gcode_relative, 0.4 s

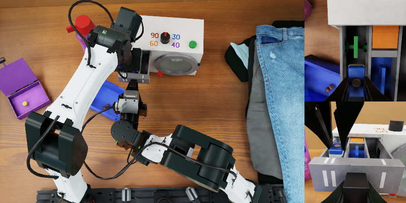R 341 82 139, 99 -11 -1, -11 -99 1, 20. L 401 104 169, 28 -2 -96, -9 -100 -1, 16. Camera 28 28 894, 33 -1 -95, -2 -100 0

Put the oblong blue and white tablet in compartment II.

T1 G91 G1 X0.0 Y0.0 Z0.0 A0.0 B0.0 C0.0 S0.0
T2 G91 G1 X-0.2 Y0.0 Z0.0 A0.1 B0.1 C0.0 S11.5
